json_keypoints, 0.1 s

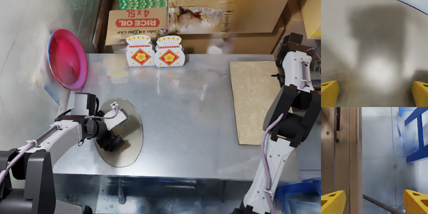R 477 -489 15, -2 -49 -87, -100 2 1, 61. L 306 170 20, 29 -32 -90, -80 -60 -4, 78. Camera -12 -27 825, 46 4 -89, 1 -100 -4
{"right": {"points": [479.5, -429.7, 119.4, 518.0, -489.2, 14.4, 436.7, -488.0, 15.3]}, "left": {"points": [271.4, 208.5, 128.1, 266.8, 140.2, 18.1, 344.5, 199.2, 21.6]}}

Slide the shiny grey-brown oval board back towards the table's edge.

{"right": {"points": [479.2, -429.6, 119.6, 518.0, -489.2, 14.7, 436.7, -488.0, 15.5]}, "left": {"points": [251.5, 183.1, 127.2, 255.4, 116.4, 16.0, 320.6, 190.4, 17.6]}}
